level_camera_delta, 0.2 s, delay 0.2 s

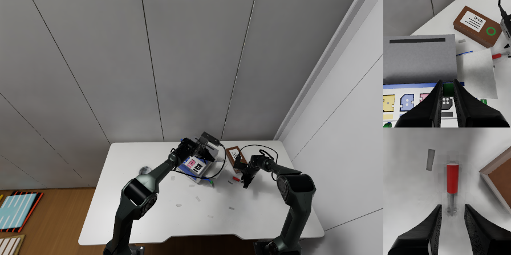R 320 944 452, -8 100 4, 39 -1 92, 30. L 81 761 508, 35 83 44, 78 0 -62, 13. Camera 985, 1 74 67, 100 -2 0

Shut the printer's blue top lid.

R500500500500500500499 L471517464494500505487
